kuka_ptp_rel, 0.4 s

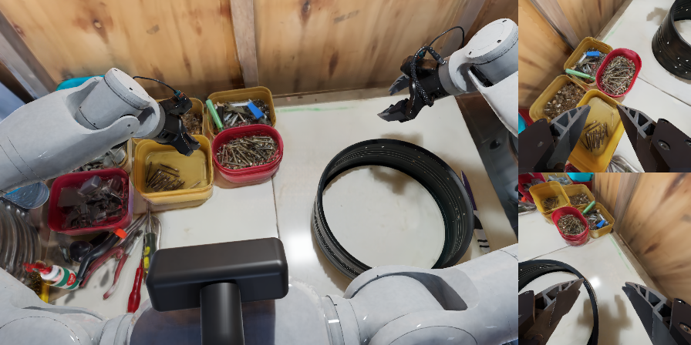R joints -132 16 126 -82 52 20 61, 474 -379 254, 35 41 -84, 85 -52 10, 69. L joints -10 -36 9 -111 -91 59 2, 448 87 217, 32 -34 -89, -83 -56 -8, 44. Camera -8 -31 888, 46 -4 -89, -9 -100 0

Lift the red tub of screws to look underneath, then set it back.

R: PTP_REL {A1 -6.49, A2 13.30, A3 1.10, A4 1.22, A5 -0.29, A6 -2.14, A7 0.97}
R: GRIP(65.5)
L: PTP_REL {A1 -9.20, A2 -19.09, A3 12.58, A4 8.52, A5 1.17, A6 -0.01, A7 -7.50}
L: GRIP(34.2)
